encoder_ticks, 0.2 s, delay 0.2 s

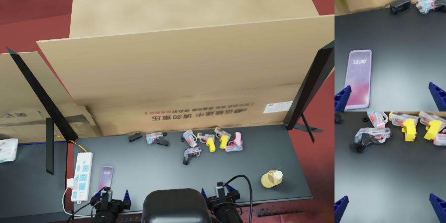R joints 49 -22 14 -142 -6 31 -88, 231 -220 102, 78 12 -61, 16 -99 0, 103. L joints 48 18 -11 -140 11 28 94, 246 224 104, 80 -12 -58, -16 -99 -2, 103. Camera 55 -11 1365, 41 -2 -91, -6 -100 -1
2603,1800,2209,428,1975,2404,1052,103,2597,2256,1922,455,2172,2369,3116,103

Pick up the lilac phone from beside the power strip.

2603,1800,2209,428,1975,2404,1052,103,2410,2282,2002,432,2224,2737,3051,93
